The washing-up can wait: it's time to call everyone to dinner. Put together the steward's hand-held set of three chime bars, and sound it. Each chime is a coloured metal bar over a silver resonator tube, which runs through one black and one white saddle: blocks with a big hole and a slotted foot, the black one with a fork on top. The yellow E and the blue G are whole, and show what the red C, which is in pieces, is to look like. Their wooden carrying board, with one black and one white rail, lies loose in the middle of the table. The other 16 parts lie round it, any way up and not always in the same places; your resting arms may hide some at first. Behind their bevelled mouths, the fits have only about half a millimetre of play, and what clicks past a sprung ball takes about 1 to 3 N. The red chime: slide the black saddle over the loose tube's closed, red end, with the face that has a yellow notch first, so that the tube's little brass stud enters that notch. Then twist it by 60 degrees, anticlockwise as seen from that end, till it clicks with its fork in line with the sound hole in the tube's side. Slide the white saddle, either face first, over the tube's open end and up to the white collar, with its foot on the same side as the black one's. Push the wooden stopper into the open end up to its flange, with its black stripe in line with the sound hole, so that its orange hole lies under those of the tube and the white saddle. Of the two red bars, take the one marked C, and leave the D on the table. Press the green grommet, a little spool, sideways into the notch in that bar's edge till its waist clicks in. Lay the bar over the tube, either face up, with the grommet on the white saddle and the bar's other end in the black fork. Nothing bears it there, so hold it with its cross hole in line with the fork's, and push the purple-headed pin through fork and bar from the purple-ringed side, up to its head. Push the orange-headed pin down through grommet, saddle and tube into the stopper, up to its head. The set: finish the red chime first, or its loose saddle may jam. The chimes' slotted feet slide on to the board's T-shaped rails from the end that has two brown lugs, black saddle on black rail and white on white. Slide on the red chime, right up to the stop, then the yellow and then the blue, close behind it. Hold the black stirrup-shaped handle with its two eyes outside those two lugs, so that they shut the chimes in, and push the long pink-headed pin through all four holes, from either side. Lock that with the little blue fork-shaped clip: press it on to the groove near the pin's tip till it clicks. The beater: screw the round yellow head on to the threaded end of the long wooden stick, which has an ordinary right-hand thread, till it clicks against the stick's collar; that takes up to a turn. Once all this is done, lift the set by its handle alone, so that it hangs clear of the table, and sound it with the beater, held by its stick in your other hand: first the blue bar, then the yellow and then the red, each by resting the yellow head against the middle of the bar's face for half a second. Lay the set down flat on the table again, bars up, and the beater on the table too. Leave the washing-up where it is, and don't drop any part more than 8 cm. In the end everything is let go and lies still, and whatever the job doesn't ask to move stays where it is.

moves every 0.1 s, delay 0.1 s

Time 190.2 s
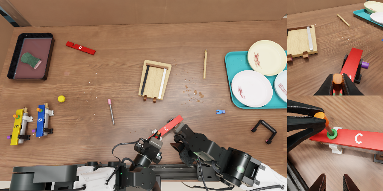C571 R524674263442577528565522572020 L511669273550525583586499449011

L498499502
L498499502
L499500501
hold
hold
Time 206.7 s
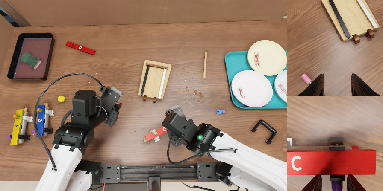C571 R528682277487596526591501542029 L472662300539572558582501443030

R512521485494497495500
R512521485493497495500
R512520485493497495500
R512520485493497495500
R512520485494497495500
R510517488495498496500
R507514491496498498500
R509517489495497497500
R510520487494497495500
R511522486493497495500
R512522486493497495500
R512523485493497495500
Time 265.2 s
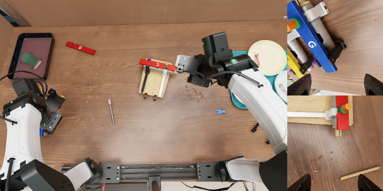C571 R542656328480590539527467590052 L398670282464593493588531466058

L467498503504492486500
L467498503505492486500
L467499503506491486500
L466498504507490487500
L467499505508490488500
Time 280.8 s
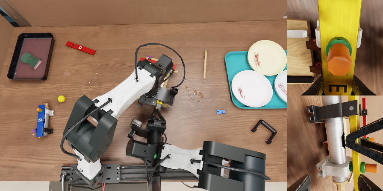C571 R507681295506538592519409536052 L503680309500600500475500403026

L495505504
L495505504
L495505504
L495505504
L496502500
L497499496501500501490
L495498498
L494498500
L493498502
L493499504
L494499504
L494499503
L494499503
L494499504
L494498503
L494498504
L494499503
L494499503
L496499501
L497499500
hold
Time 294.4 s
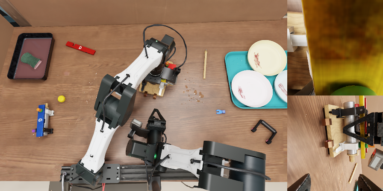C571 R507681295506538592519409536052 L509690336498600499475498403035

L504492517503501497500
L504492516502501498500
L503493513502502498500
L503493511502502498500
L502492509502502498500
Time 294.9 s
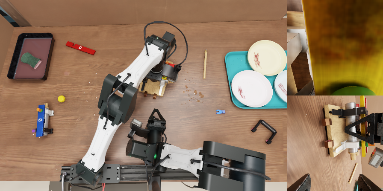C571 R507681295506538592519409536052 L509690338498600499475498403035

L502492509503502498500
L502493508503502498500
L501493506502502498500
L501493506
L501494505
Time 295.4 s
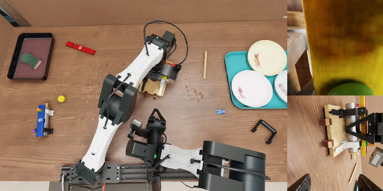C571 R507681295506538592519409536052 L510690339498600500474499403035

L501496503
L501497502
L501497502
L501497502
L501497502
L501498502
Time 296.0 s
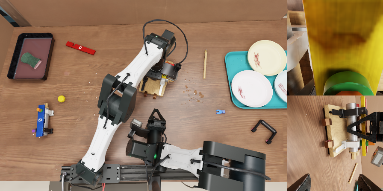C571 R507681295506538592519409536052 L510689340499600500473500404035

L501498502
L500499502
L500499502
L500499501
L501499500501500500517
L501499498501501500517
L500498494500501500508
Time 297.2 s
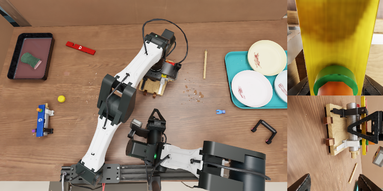C571 R507681295506538592519409536052 L509687339499600500473499404050

L505450495503501499500
L504460495
L503477494
L502492493
L501503491497500502500
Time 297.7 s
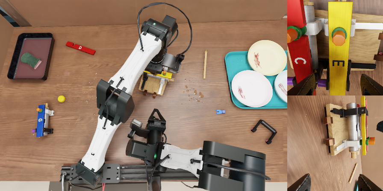C571 R507681295506538592519409536052 L510670341502600504473505404050

L500505490496500502500
L500505490496500502500
L500505490496501502500
L501505491497500502500
L501505492497501502500
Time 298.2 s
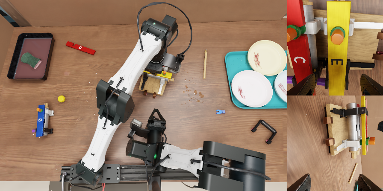C571 R507681295506538592519409536052 L509670340501600504473504404050

L501505493497500502500
L500505495
L500505498
L499504499
L499504499
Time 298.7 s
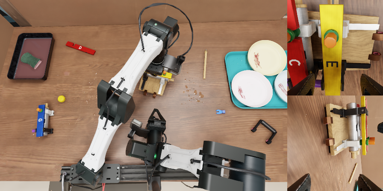C571 R507681295506538592519409536052 L510670338500600502472502404050

L500503500
L500503500
L500503500
L500502500
hold
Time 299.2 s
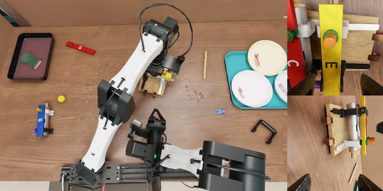C571 R507681295506538592519409536052 L510671338500600501473501404050

hold
hold
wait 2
L493499499501497499509
L486499498501494499509
L473493492502488499500
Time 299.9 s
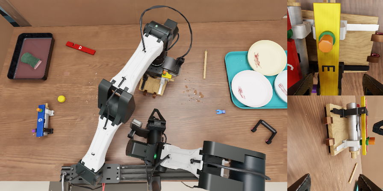C571 R507681295506538592519409536052 L509675337498600498474498404057

L465477491505483497500
L464477493504484497500
L462477495505482497500
L462479492505481497500
L463480490505482497500
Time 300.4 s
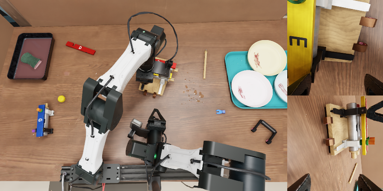C571 R507681295506538592519409536052 L497676331497600497490496401059

L462479491505480497500
L460480491505480497500
L463482491505481497500
L462483491506480497500
L461483489506480497500
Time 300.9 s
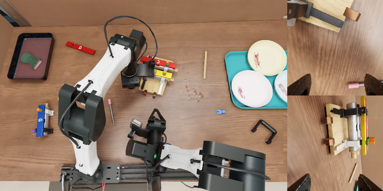C571 R507681295506538592519409536052 L482674325498600496514497401059

L463483490505481498500
L462483490505481498500
L461485489505480498500
L463486489505482498500
L462486490506481498500
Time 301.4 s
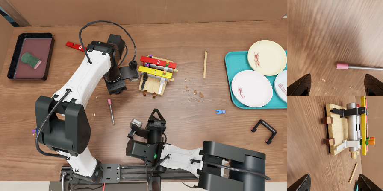C571 R507681295506538592519409536052 L466672319498600496538497408059

L462487489506481498500
L464487489506482498500
L463487489506481498500
L462488488506481498500
L464488488505482499500
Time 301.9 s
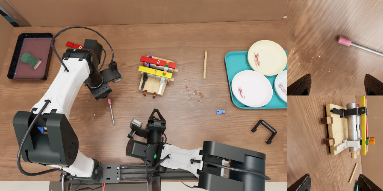C571 R507681295506538592519409536052 L451671314499600496559498419059

L464488488505482499500
L463489487505482499500
L464489486505482499500
L464489485505482499500
L463489485504482499500
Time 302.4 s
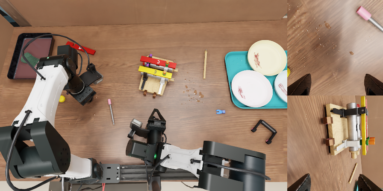C571 R507681295506538592519409536052 L436670308499600497577498436059

L466490485504483499500
L465490485504483499500
L464490484505482499500
L466489484505483500500
L466489484504483500500
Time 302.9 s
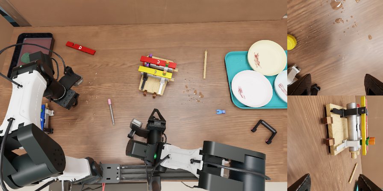C571 R507681295506538592519409536052 L420669303500600498590499457059

L465490483504482500500
L466490485504483500500
L464489486504483500500
L462488488505482501500
L462488492505483501500
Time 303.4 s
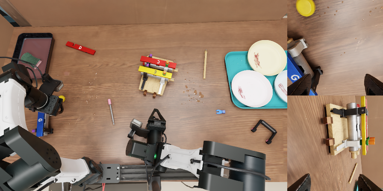C571 R507681295506538592519409536052 L406669295501600497598498479059

L461489493505483501500
L462490493505483501500
L463490493505484502500
L474490497504489502500
L479495499504492502500
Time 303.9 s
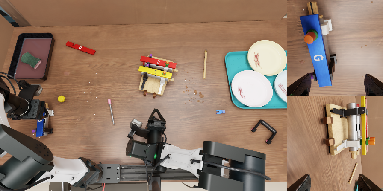C571 R507681295506538592519409536052 L392669289501600498600499501059

L481498500504493502500
L480500500504493502500
L481499501505493503500
L482498503505494503500
L486498503505496503500
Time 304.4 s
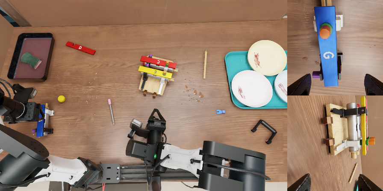C571 R507681295506538592519409536052 L388671287502600497600498508059

L489501503504497502500
L491502503504497502500
L493504502504497501500
L494503500503498501500
L497503498502498500500
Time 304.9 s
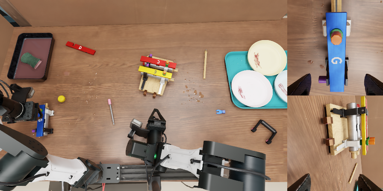C571 R507681295506538592519409536052 L386672289500600499600500510059

L498502498
L498501498
L497501499
L497501499
L498500499
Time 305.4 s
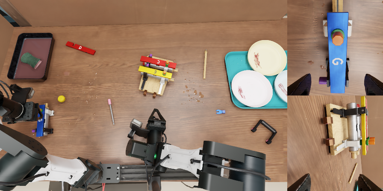C571 R507681295506538592519409536052 L385673288500600500599500511059

hold
hold
hold
hold
L500507499
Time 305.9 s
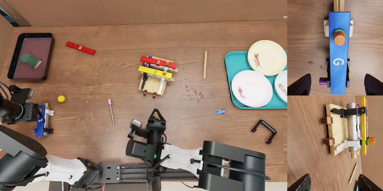C571 R507681295506538592519409536052 L385673288501600501599499512059

L501516499
L502520497
L502519497499500500500
L502517498
L502515498
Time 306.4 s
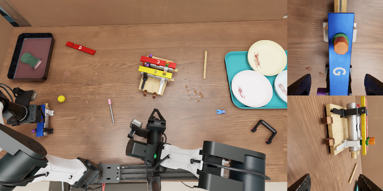C571 R507681295506538592519409536052 L385679288499600502599501512059

L501513498
L501509499
L501509499
L500509499
L500511499
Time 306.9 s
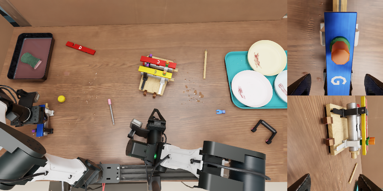C571 R507681295506538592519409536052 L385683288499600502599501512059

L501510499
L501507498
L501504498
L500503499
L500502499
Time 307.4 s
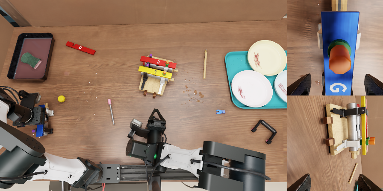C571 R507681295506538592519409536052 L385686288500600502599500512059

L500502499
L500502499
L500502499
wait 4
R500501500 L500500500500500501460
L500499501500500500460
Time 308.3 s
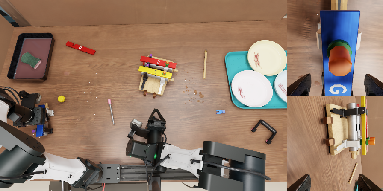C571 R507681295506538592519409536052 L385686287500600501599500512049

L500499501500500500461
L500499501500500500474
R505499501499501502500 L500493501500500500474
R509498503497503504500 L501488500500500500474
R520494506495507509500 L504480503501503500490
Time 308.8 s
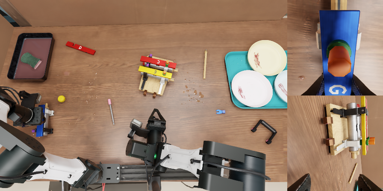C571 R507681294506538592519409536052 L385686287500600501599500512026

R529490508492511514500 L508473504501505501490
R536486511491515519500 L514472509502510502490
R538487511490517522500 L519471515505515505490
R538490510489517523500 L528473519506520505490
R538491510489517523500 L536478516505523504490
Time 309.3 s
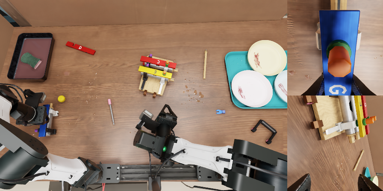C571 R519677298514548587537416541052 L392682288503600498600497504026

R526496505492511517500 L528486510504517503490
R524497504492510516500 L529488508503518502490
R528498504490511515500 L533488508503520502490
R527497504492510514500 L530487509504518502490
R525496504492510516500 L532486510504519501490
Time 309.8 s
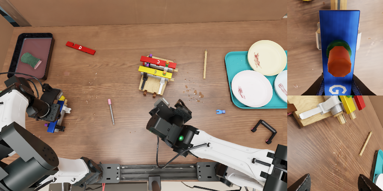C571 R531673302517559579560430540052 L406681291502600498598498481026

R528497503491511516500 L536487509504520501490
R525498502491510513500 L532488509504519501490
R524496503491510515500 L534488508504519501490
R525495504491511517500 L536488509504520500490
R520492505493509516500 L532489508503518500490
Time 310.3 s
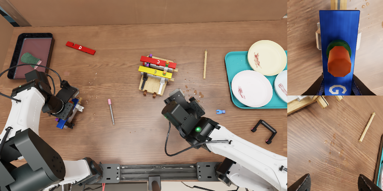C571 R542671304519570569575444536052 L419680294501600499591499459026

R517489506494509517500 L534489508503519500490
R519487508493509518500 L537489509504520500490
R515485509495508516500 L533489507504518500490
R514483510496508518500 L534488507504519500490
R517483510494508518500 L537489507503520499490
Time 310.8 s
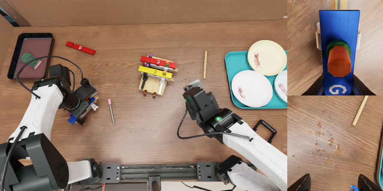C571 R553669306518579558588461527052 L432679297501600499579499438026

R514484509496507516500 L533489506503518499490
R512482510496506517500 L533488508504518499490
R516482509495507518500 L537488510504520499490
R513483510497506516500 L533488510504518499490
R512485510497505516500 L534487512504518499490
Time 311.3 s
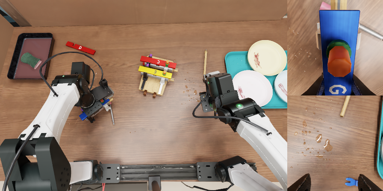C571 R564665309512587548597479513052 L447679299500600498562498421026

R514487509495506516500 L537486515504520498490
R512488508496505514500 L532486516504518498490
R506488509498503512500 L535486518505518498490
R503489507499501510500 L539486518505520498490
R502490506500500508500 L535486517504518498490
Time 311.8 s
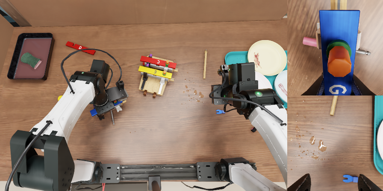C571 R571663311505591541600493503052 L459678300500600497543497410026

R499491505501499506500 L536486517504519498490
R497492504501499504500 L539485517504520497490
R498493503501499503500 L536486516504518497490
R499493503502499503500 L537486516504519497490
R499493503502499503500 L541485516504521497490
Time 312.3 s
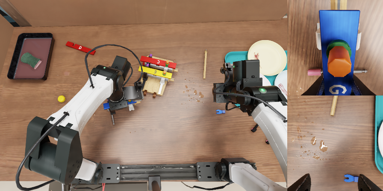C571 R571662311502592540600497503052 L473678304500600497521497402026

R499494503 L537486515504519497490
R499495502 L539485515504520497490
R499497501 L541485515503521497490
L537486514504519496490
L537487513504518496490
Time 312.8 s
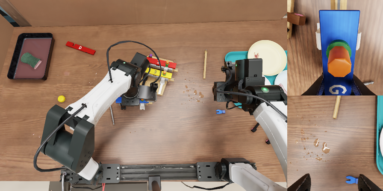C571 R571661312499591541600499503052 L486677307499600497498497400026

L534487513503517496490
L535487514503517496490
L527488510503513496490
L522491510503511496490
L519493510503509496490
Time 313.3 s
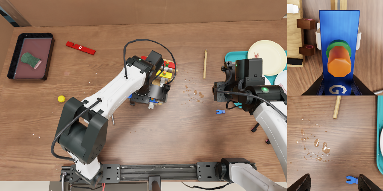C571 R571661312499591541600499504052 L496678309499600497481497402026

L520494511503508496490
L519494510503508496490
L519492510504507496490
L516493511504506495490
L515494512504505495490
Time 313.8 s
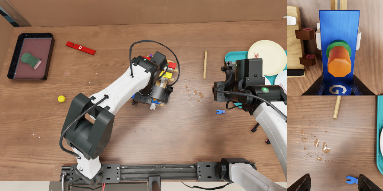C571 R571661312499591541600499504052 L498680310498600496475495403026

L513495512504504496490
L512493510504503496490
L512490510504503496490
L511488509504503496490
L511488509504503496490
